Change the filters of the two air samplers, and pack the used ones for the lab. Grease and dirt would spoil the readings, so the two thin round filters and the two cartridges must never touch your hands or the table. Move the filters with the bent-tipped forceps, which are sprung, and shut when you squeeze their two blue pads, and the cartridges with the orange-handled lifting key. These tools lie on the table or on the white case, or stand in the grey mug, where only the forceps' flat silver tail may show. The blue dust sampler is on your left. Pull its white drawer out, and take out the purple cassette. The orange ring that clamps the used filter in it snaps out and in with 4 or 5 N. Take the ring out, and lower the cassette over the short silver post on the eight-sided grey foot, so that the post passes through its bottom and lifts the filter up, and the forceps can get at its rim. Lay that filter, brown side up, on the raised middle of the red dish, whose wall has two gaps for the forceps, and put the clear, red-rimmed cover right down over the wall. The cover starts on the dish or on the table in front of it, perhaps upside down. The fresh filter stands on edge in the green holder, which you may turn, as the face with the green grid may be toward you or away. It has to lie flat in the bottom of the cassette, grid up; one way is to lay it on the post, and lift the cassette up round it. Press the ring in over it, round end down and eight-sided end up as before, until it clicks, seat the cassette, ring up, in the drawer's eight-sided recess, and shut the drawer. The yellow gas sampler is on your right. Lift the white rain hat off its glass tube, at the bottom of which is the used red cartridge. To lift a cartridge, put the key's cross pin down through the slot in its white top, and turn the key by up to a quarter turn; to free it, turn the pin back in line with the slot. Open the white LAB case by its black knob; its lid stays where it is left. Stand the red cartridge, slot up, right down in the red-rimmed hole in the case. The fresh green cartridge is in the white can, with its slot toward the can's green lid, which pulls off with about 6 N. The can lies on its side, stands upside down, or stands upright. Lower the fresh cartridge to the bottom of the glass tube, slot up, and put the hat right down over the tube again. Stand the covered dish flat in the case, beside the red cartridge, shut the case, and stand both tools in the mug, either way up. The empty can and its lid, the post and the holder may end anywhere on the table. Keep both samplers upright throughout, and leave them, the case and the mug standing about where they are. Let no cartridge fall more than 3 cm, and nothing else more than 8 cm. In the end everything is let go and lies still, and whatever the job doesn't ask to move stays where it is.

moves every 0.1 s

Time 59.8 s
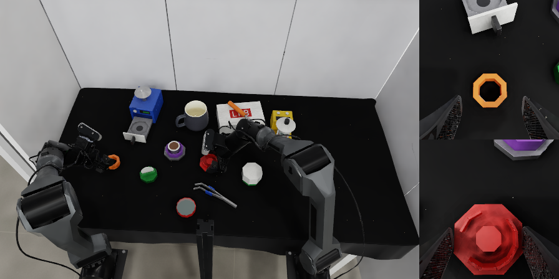C555 R497738392446584507514501599068 L414725393530582549584501447062

R491492503500524501490
R492492503501524501490
R492493503501523501490
R492493504502523501490
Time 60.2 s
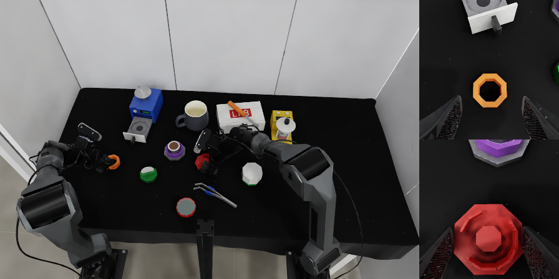C555 R494738392449584519536501593068 L414725393530582549584501446062

R495496504502516501490
R499499503502509501490
R502501503502503501490
R502503502
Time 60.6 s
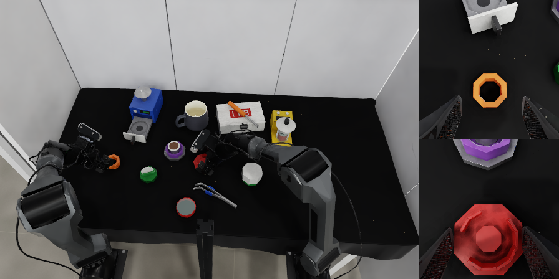C555 R492739393452584526548500588068 L414725393530582549584501446062

R501503501
R502504501
R502504501
R502503501
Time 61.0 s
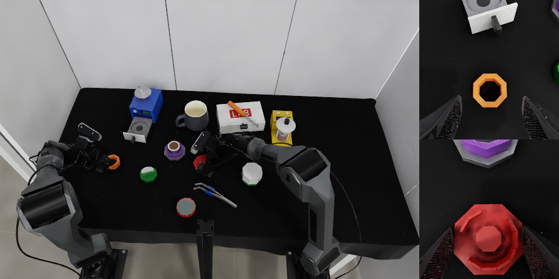C555 R492740393452584526548500587068 L414725393530582549584501446062

R502501501
R502501501
R503501500
R503501500
R503501500
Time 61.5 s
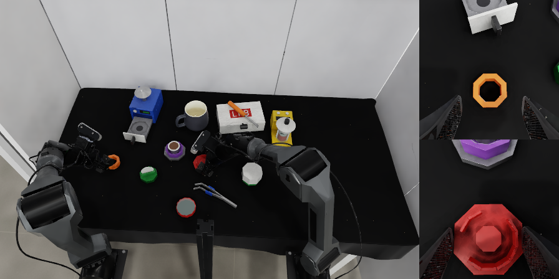C555 R492740393452583527548500587068 L414725393530582549584501446062

R503501500500501500515
R502501500500500500515
R502500499500500500510
R500498501
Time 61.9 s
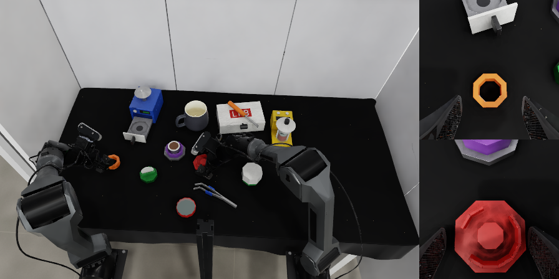C555 R493741393452584526548500588082 L414725393530582549584501446062

R500498501
R500498501
R500498501
R500498501
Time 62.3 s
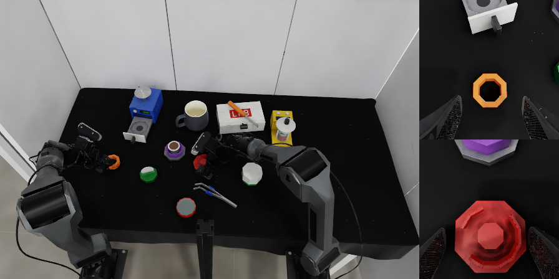C555 R493741393452583527549500587082 L414725393530582549584501446062

R500498501
R500498501
R500498501
R500498501
R500498501
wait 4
R505492498 L514495496497499502513
R510484495 L527490492494499504513
R510485494 L526490492494498504506
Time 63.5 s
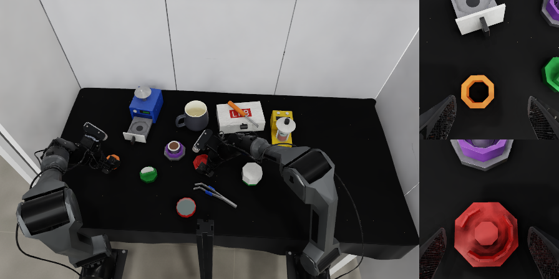C555 R494737393451582529549499587082 L420723391528585545584500446074

R513485490 L528492492493497504513
R515485488497500498500 L532493491492497504512
R513488489497500498500 L526494493493497504506
R508496492497500498500 L527499492493497504511
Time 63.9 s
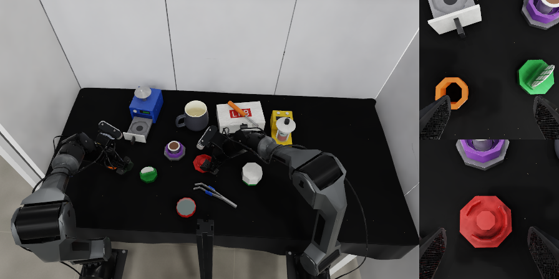C555 R497731392451582529549499587082 L429722387523590538585500447089

R505502494 L530504491493497504510
R503505495 L531506491493497504505
R503505495 L527508493494497504500
R502504496 L521509495495498503500
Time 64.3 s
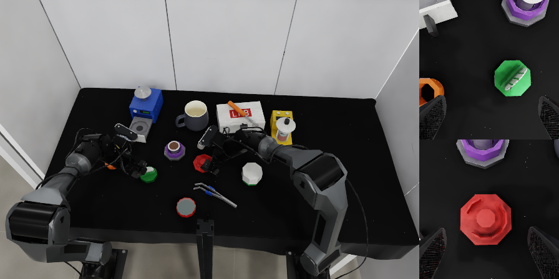C555 R497730391451582529549499587082 L438723384519593532586501448096

R502504496 L517510497495498503500
R502504496 L514510498496499502500
R501503498 L512508499497499502500
R501502499 L510507499497500502500
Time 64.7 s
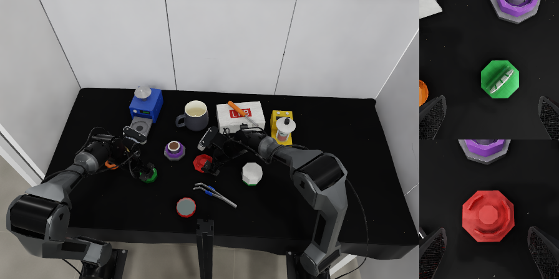C555 R498731390452583527549500587082 L443726382516595528586500449096

L508507500497500502500
L508507500
L508506500498499502500
L508506500
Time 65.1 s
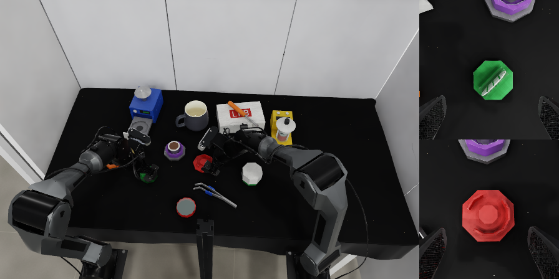C555 R498731390452583527549500587082 L446727381514596526586501450096

L505504501
L503503501
L502503502
L501503502
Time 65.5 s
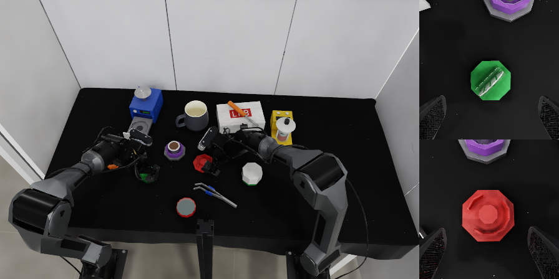C555 R498731390452583527549500587082 L446727381514596525587501450096

L501503502
L501503502
L501502502
L501501502
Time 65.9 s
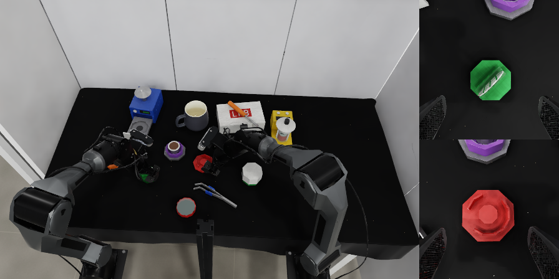C555 R498731390452583527549500587082 L446728381513596524587501450096

L501500502
L501499502
hold
hold
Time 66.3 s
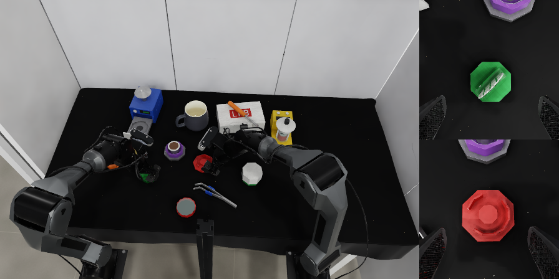C555 R498731390452583527549500587082 L447728381513596525587501450096

hold
hold
L502514504499500500474
L504529508499500500474
L504530508500500499487
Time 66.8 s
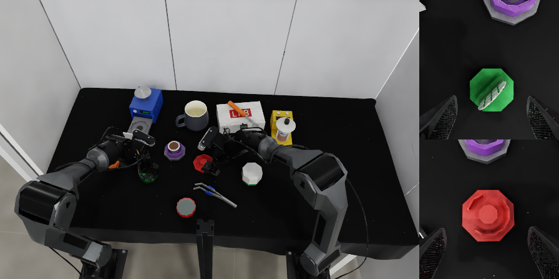C555 R498731390452583527549500587082 L447733384513596525587501450071

L503528505
L502523503
L502518501
L501514500
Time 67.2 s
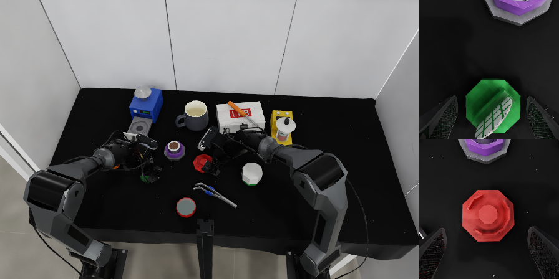C555 R498731390452583527549500587082 L448740386513596526587502450071

L500509498
L500505497
L499503496
L499503495
L499503495
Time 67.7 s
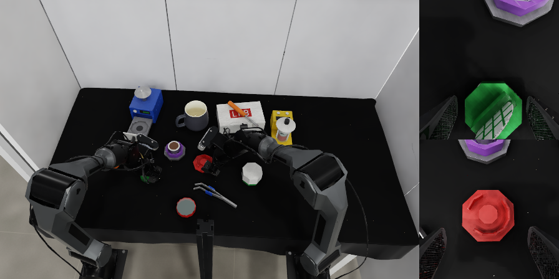C555 R498731390452583527549500587082 L449741386513596526587502450071

L499503495
L499502497498500500478
L499501499499500500478
L499501499499500500489
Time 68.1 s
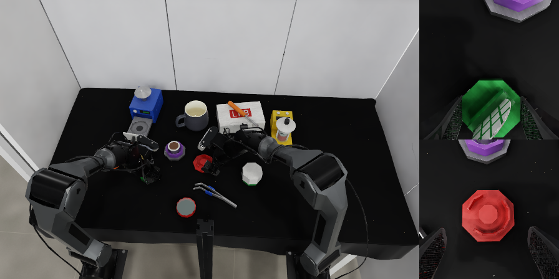C555 R498731390452583527549500587082 L449741385514596525586501450056

L500501499499500500493
L500501499499500500493
L500500499499500501493
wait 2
L499495499
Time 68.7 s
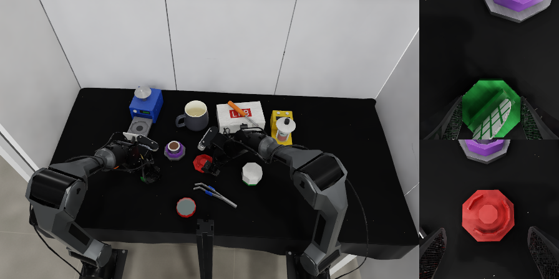C555 R498731390452584527549500587082 L449741385514596525586501450056

L499489500
L500486500
L500483502
L501484505504508499490
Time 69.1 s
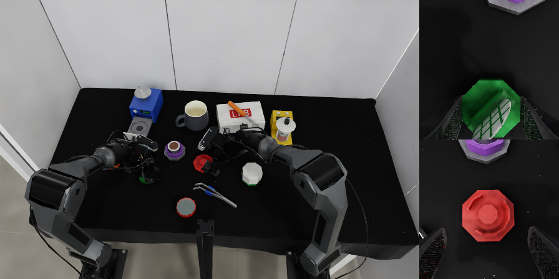C555 R498731390452584527549500587082 L448740383513597520586500449056

L501487506505516499490
L501490505505522500490
L502491505504524499490
L503491505504525499490
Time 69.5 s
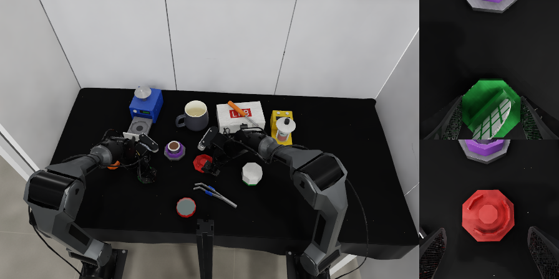C555 R498731390452584527549500587082 L448739383517597518573500431056

L503492505503525499490
L503494504503525499490
L502495503502525500490
L502495503502525500490
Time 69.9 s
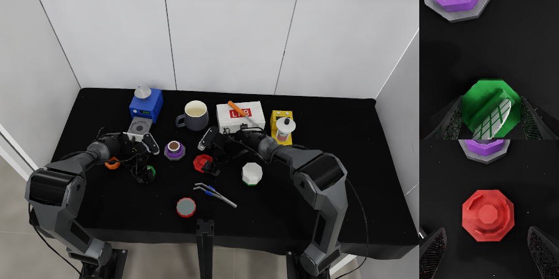C555 R498731390452584527549500587082 L448738383523596513551500414056

L502496503502525500490
L502496503502525499490
L502496502502525499490
L502499502502516499490
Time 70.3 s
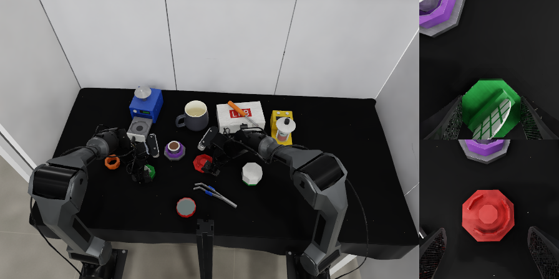C555 R498731390452584527549500587082 L449738383526596507525500403056

L502502503502508499490
L502505503502502499490
L501506503
L501504503
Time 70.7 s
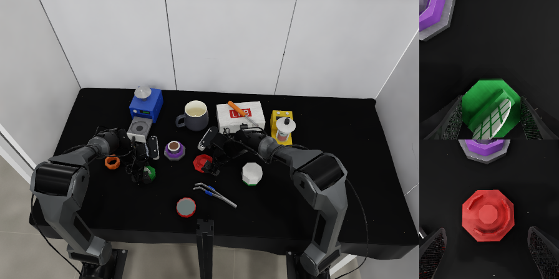C555 R498731390452584527549500587082 L449740382527596505521500402056

L501504503
L501505503
L501503503
L501501502
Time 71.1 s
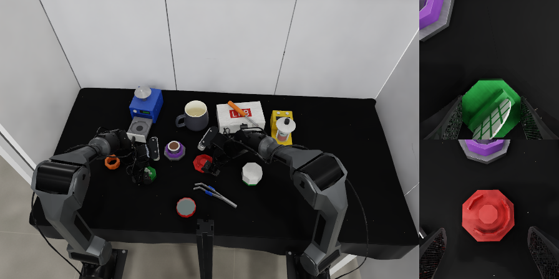C555 R498731390452584527549500587082 L449741383527596506521500402056

hold
hold
hold
hold
L500500501501500500515
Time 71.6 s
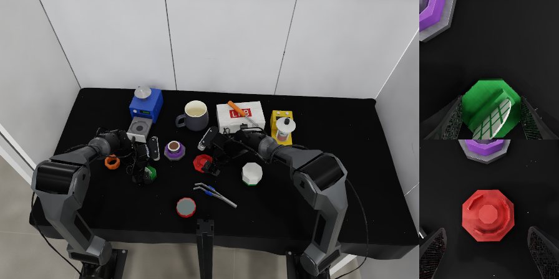C555 R498731390452584527549500587082 L449741383527596507521501402058

L500500501500500500515
L499500500500500500510
hold
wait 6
R503493487508502500493 L497489499
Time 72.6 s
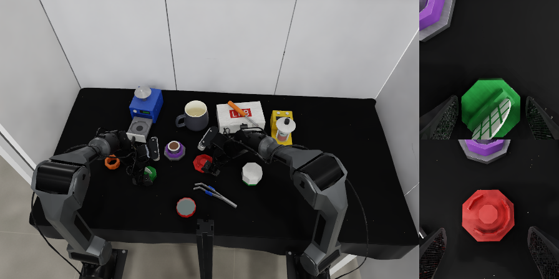C555 R499732390452584527550500587081 L449741383527596507521501402069

R507487475515505500493 L494478498
R508483466519506505489 L492469498
R506480465521505510492 L491466498
R503484476516503510500 L492474498
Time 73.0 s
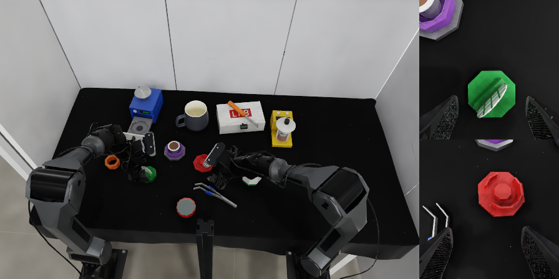C555 R503729378453577544554486583069 L447733383529596507521501402069

R501490476511501513494 L495485498
R501495475507499515494 L497492499
R501497473505498516500 L498495500
R499496479503498514500 L498495501
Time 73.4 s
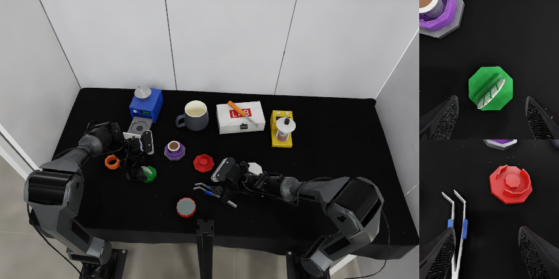C555 R505730370446568550557486581063 L446732383528596506521500402069

R497496482500497512500 L498495501
R497497486499498510500 L498496501
R497498488498499509500 L498497500
R498498490498499508500 L499498500
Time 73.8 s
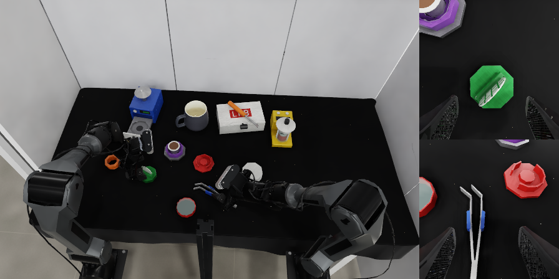C555 R505732365439564547556493582063 L446731383528596507521501402069

R499497492499499508500
R499497493499499507500
R498497493499499507500
R498497493499499507500
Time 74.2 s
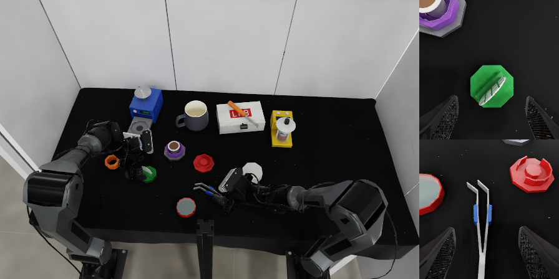C555 R506733362436562545556498583063 L446731383528596507521501402069

R498497494499499506500
R498496497500500504500
R497495499500500503500
R497495500
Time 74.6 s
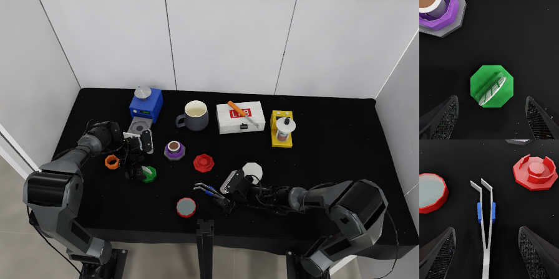C555 R506733361434561544556500583063 L446731383528596507521501402069

R497495500
R497495500
R497495500
R498496500
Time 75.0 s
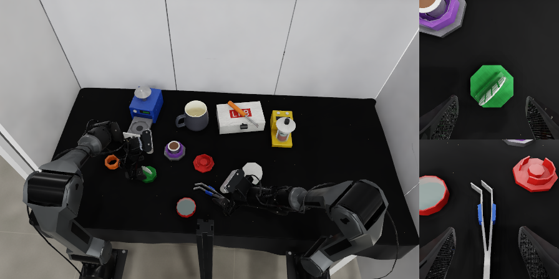C555 R506733361434560544556501583063 L446731383528596507521501402069

R499497500
hold
hold
hold
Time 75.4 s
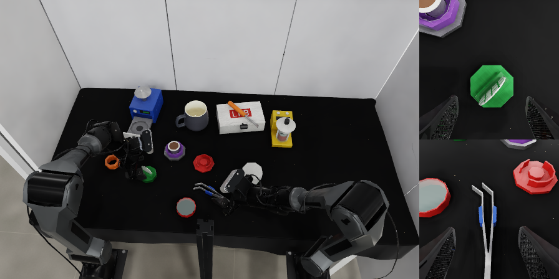C555 R505732361433560544556501583063 L446731383528596507521501402069

hold
R493506504501500500474
R487511508501499500474
R484514511501499500487
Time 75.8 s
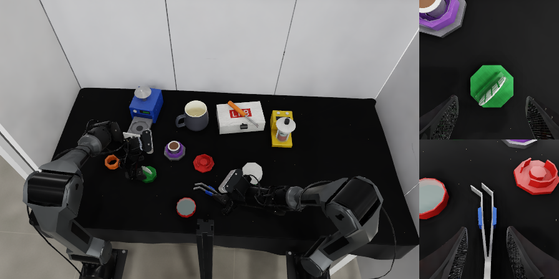C555 R504734362433560544556501583038 L446731383528596507521501402069

R483511510
R487508507
R489507506
R491507505
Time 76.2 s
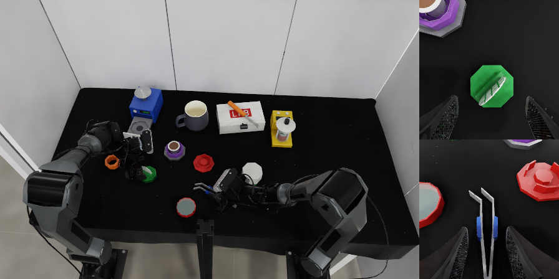C555 R500737365433559544556501583037 L446731383528596507521501402069

R491507505
R491507505
R492506505
R492506504
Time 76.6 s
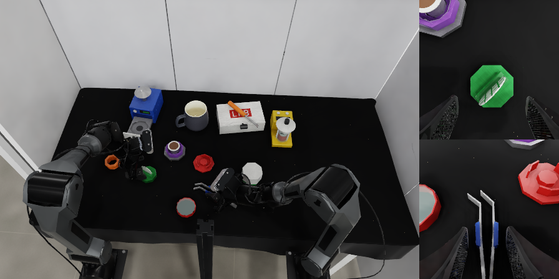C555 R498738366433559544556501583037 L446731383528596507521501402069

R493506504
R494504503
R496503502
R497502501
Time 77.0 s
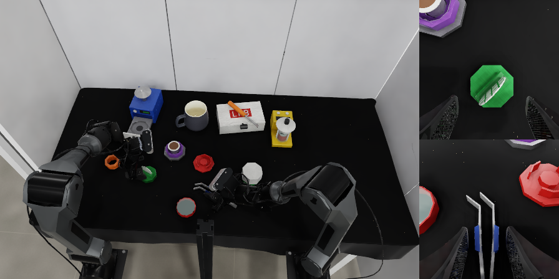C555 R497739367433559544556501583037 L446731383528596507521501402069

R497502501
R497502501
R497502501
R498502500
hold
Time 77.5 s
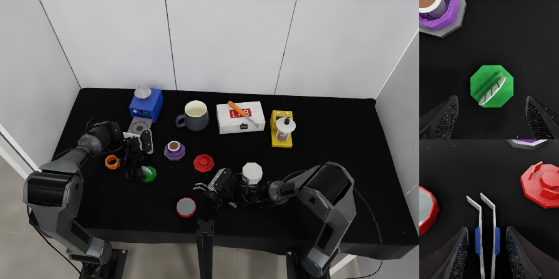C555 R497739367433559544555501583037 L446731383528596507521501402069

hold
hold
hold
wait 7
R500500500501500500482
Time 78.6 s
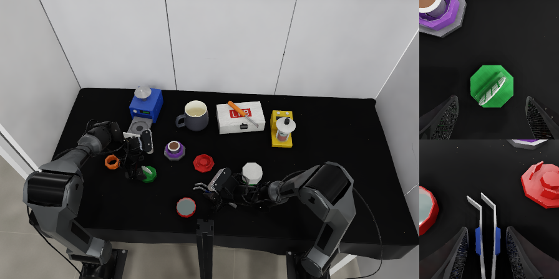C555 R497740367433559544555500583033 L446731383528596507521501402069

R500500500501500500482
R500500500500500500492
hold
hold
